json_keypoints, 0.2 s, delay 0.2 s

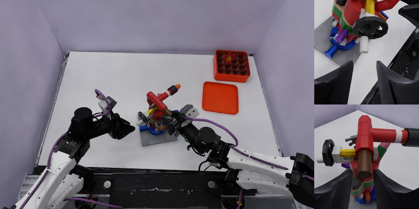R 221 -31 228, 75 66 2, 66 -75 0, 31. L 192 119 200, 50 -82 -30, -65 -58 49, 36. Camera -166 15 965, 51 0 -86, 0 -100 0
{"right": {"points": [130.4, -109.7, 226.0, 204.3, -11.8, 228.0, 237.8, -50.4, 227.8]}, "left": {"points": [132.6, 217.1, 235.4, 173.9, 103.1, 213.2, 210.2, 135.1, 185.9]}}

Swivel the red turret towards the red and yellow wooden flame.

{"right": {"points": [130.7, -110.2, 222.3, 203.8, -11.6, 221.6, 238.1, -50.6, 221.6]}, "left": {"points": [132.6, 217.1, 235.3, 173.8, 103.0, 213.2, 210.3, 135.3, 185.7]}}
